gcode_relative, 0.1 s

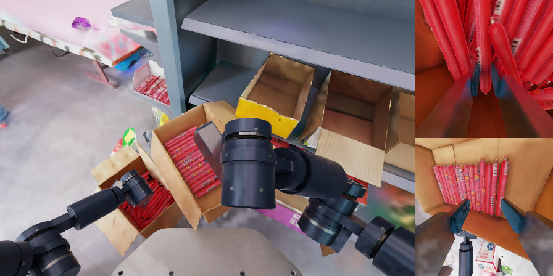R 420 -16 567, 32 13 -94, -76 -55 -34, 48. L 461 351 141, 2 27 -96, -34 -90 -26, 16. Base. Camera 154 -1 1063, 60 0 -80, 0 -100 0

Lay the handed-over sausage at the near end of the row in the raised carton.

T1 G91 G1 X5.9 Y4.2 Z12.7 A0.6 B-3.5 C2.5 S46.9
T2 G91 G1 X1.4 Y-2.6 Z12.6 A-0.1 B-0.1 C0.0 S6.8
